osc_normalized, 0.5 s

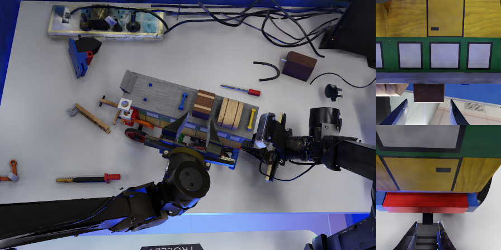R 279 -187 42, 27 83 -49, 95 -31 0, 22. L 277 -61 195, 92 -30 -25, 31 95 0, 45. Camera -4 10 856, 38 -7 -92, -4 -100 6

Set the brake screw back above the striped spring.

[0.000, 0.000, 0.000, 0.000, 0.000, 0.000, 1.00, -0.052, 0.015, 0.017, 0.000, 0.000, 0.000, -0.02]
